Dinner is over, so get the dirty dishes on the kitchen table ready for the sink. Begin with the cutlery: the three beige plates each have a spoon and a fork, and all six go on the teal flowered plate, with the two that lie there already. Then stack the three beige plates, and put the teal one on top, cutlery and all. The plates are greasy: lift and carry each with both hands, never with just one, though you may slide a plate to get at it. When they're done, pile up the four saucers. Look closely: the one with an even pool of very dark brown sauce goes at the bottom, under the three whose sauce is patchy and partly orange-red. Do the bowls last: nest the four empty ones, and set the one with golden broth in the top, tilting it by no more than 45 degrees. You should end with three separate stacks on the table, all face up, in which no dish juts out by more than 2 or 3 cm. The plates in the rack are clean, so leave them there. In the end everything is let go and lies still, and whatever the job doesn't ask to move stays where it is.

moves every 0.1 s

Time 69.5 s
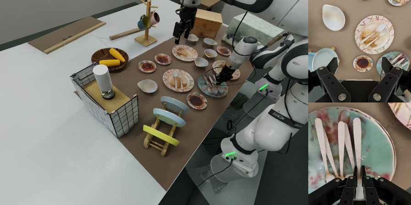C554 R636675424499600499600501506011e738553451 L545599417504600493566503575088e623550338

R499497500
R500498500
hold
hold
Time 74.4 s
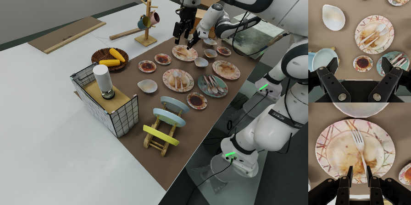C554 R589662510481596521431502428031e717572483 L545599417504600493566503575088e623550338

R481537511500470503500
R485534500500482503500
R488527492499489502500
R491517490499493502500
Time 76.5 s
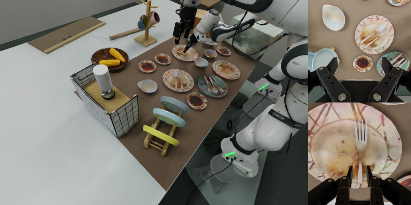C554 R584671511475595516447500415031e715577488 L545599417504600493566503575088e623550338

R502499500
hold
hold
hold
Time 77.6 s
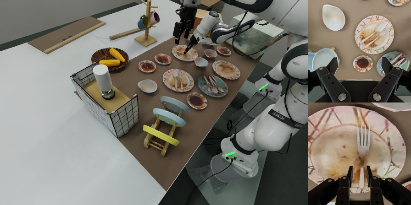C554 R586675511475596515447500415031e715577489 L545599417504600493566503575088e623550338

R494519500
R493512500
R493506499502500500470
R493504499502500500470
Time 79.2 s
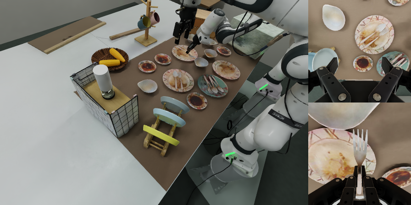C554 R586664493476595519433498426011e717571480 L545599417504600493566503575088e623550338

R557495427501523497490
R558494434502524497490
R557493437502524497490
R556492437502524497490
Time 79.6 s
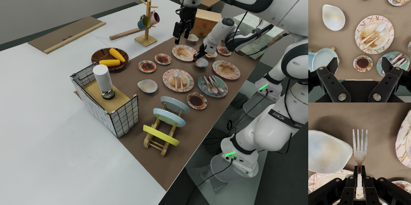C554 R596664469482596523417498444011e721565470 L545599417504600493566503575088e623550338

R555492438502524498490
R554492437503524498490
R553492437502523498490
R552492436502523498490
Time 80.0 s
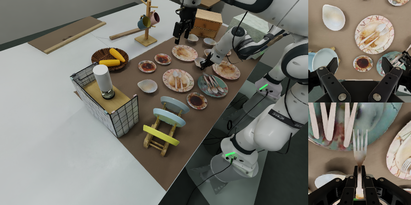C554 R607664447489596527406499465011e724562461 L545599417504600493566503575088e623550338

R551492436501523498490
R550493435501524498490
R545499445500521498490
R539505455500517498490
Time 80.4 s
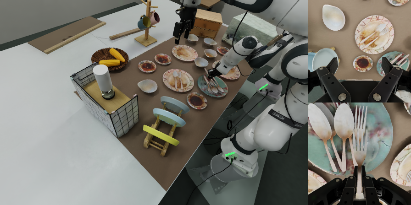C554 R617665427494595530401499486011e724561454 L545599417504600493566503575088e623550338

R528515475500511498490
R520524490499507497490
R515525500499504497490
R511522504499502497490
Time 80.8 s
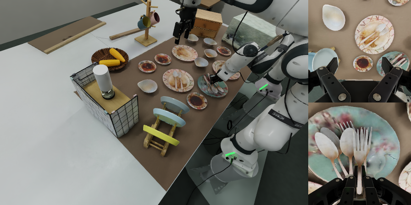C554 R621671422498595531400500494011e723563452 L545599417504600493566503575088e623550338

R508512504
R508504503
R507498503
R507496502
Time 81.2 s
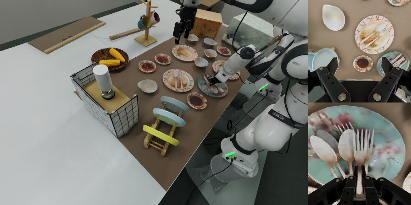C554 R622674422499595530400501495011e722564452 L545599417504600493566503575088e623550338

R507496502
R507496502
R507496502
R507496502
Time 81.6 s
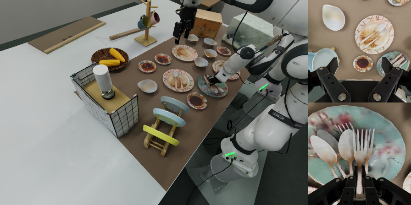C554 R622674422499595530400501495011e722564452 L545599417504600493566503575088e623550338

R507496502
R505497502
R504498501
hold
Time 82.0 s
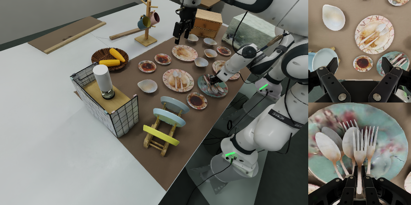C554 R623673423499595531400501495011e723563453 L545599417504600493566503575088e623550338

hold
hold
R499501498
R499501499
R499501499
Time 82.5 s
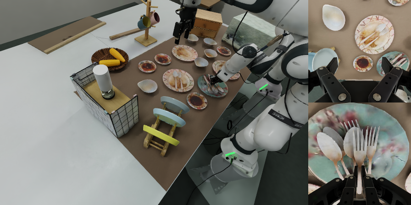C554 R624673423499595530400501495011e724562453 L545599417504600493566503575088e623550338

R498501499
R498501499
R498501499
R498501499
R498500500500500500514
R498500500500500500511
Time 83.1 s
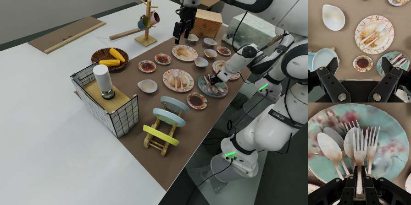C554 R624673423499595530400501494015e724562453 L545599417504600493566503575088e623550338

R498500500500500500511
hold
R498488499
R498475499
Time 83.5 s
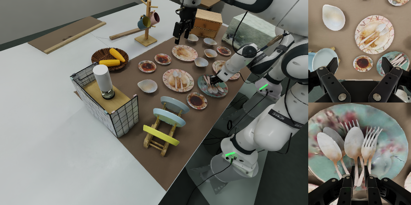C554 R623672422499595530400501494021e724562453 L545599417504600493566503575088e623550338

R500463501500502500500
R505454505501504498500
R515461518499518494509
R524472530496531490509
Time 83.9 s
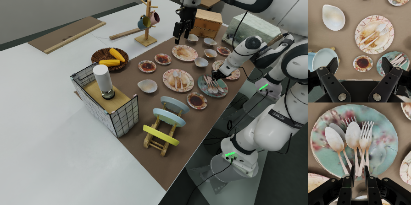C554 R624662424503596527400503503026e726560454 L545599417504600493566503575088e623550338

R528484539493542487508
R528491545492548486500
R528494546491550487500 L503514502500505500460
R528494543490551488500 L506527505501511500460
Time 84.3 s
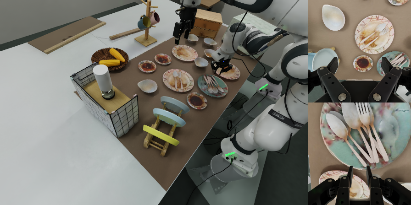C554 R631659437525596510413518545030e726560460 L545600418504600493567502574078e623550338

R530493541489551489500 L510550509502519501460
R532491540488550490500 L515567511502525501460
R536490541487550492500 L519577510502529502475
R539490541487550493500 L522580508502531502483
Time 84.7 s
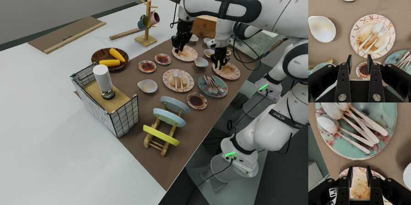C554 R636658450531593479447536577030e730558468 L547618423503600495582501557032e624549338

R540491540487550496500 L522580505503532502500
R540492540487550498500 L522579504503532502500
R541494539487549500500 L521577503503532502500
R541494538487549501500 L521576504503532502500
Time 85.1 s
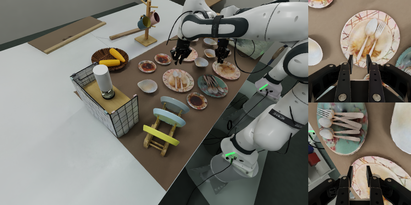C554 R642655464514586450488551585030e742552472 L552642427501600497596499528030e625549339

R541495537488549503500 L519576505503531502500
R541495536488548504500 L517577507502530502500
R538495529491541504500 L512569505501523501500
R535495521493534504500 L507561503501516501500
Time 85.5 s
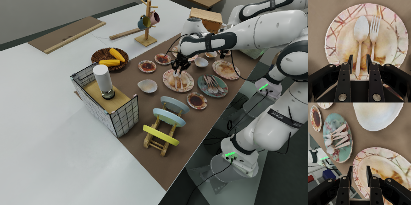C554 R649654477484577439521563574030e755547470 L557664430501600500600499503030e623551342

R527497508497521502500 L503539501500509501500
R520498499499512500500 L500520500500505502500
R514499494500505499500 L499506499500504502500
R510499494500503498500 L499500500500503502500
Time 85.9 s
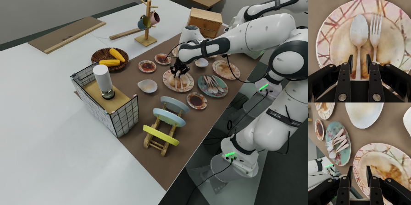C554 R653653479474576440529565570030e762545466 L557672430501600500600499498030e620553344

R508500494
R507500495
R506500495
R504499496
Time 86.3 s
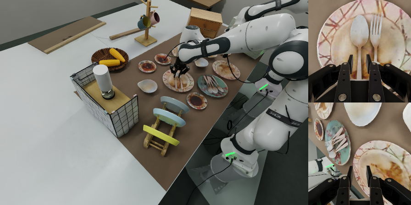C554 R655654478474576440531565569030e764545466 L557672430500600500600500496030e620553344

R502499497 L501500498
R501499498 L501500498
L501499498
L501499498
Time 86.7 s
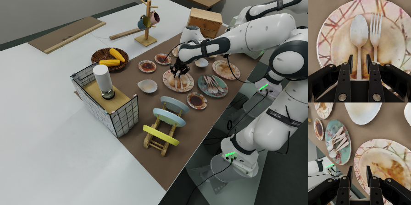C554 R655653478474576440532565569030e765545465 L557672430500600500600500496030e621553344

L501499498
hold
hold
hold
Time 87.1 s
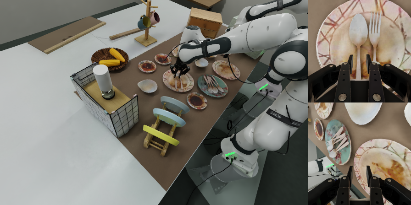C554 R655653477474576440532565569030e765544465 L558671430500600500600500496030e621552344

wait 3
L499510500
L499519500
L498522500
L497523501
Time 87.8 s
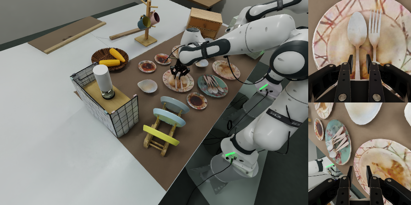C554 R655653477474576440532565569030e765544465 L558674429499600500600501496030e621552344

L496519502
L496516502
L495514502
L495514502
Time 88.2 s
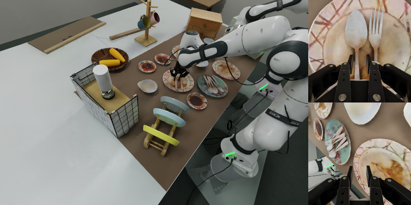C554 R655653478474576440532565569030e765545465 L558678429500600500600500495030e619553345

L495511502
L496509502
L496507502
L496506502
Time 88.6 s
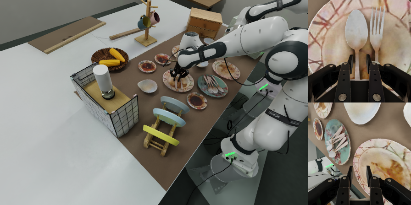C554 R655653478474576441532565569030e765545465 L558679429500600500600500495030e619554346

L496506502
L496506502
L496505501
L496505501
L497505501
L497505501
L498505501
L498505501
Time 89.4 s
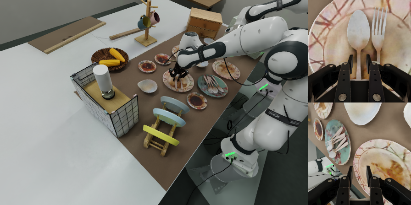C554 R655653478474576441532565569030e764545465 L557679429499600500600501496030e618554346

L499505501
L500505501
L501505500
L501505500
L501505500
L501505500
L501505500
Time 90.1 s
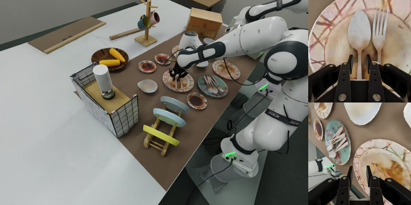C554 R655653478474576441532565569030e764545465 L557679430499600500600501496030e618554346

L501502500500500499470
L501499500500500499470
L501499499500500499471
L502497498500500499488
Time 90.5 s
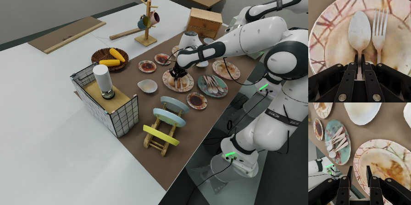C554 R655653478474576441532565569030e764545465 L557679430499600500600501496008e618554346

L502497498500500499492
L502497498500500499492
L502482498500500499492
L502466498
L522456497500499499492
L543448494
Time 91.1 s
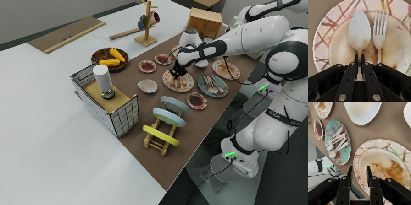C554 R655653478474576441531565569030e764545465 L557675430499600500600501496008e620553345

L570454491500498499492
L591464488500497499492
L603474483500496499492
L605480479500496499492
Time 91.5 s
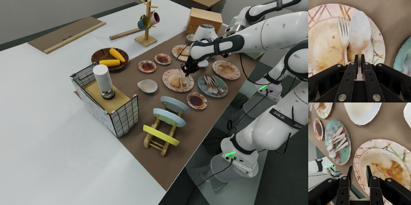C554 R655653478474576441531565569030e764545465 L579668431499600499600501498008e631548338

L603483477501495499492
L599483476501495500492
L596483477502495500492
L595484478502495500492
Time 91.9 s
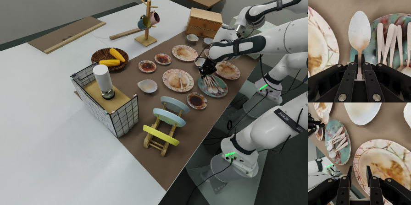C554 R655653478474576441531565569030e764545465 L607667428500600498600500502008e642545330

L586488479502496501492
L576493480502496501492
L550505483502497501492
L527516487502497500492
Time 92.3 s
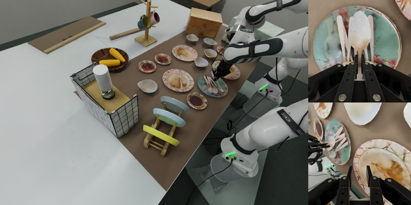C554 R655653478474576441531565569030e764545465 L628667425499600498600501504008e649544324

L511519490502498500492
L504517493502498499492
L504510496
L504503498
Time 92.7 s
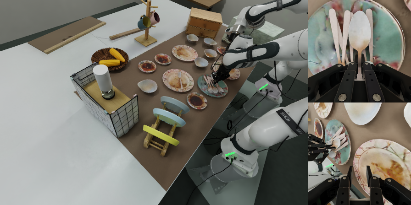C554 R655653478474576440531565569030e764545465 L629673423500600498600500505008e649544326

L503497499
L503495498
L503494498
L503494498
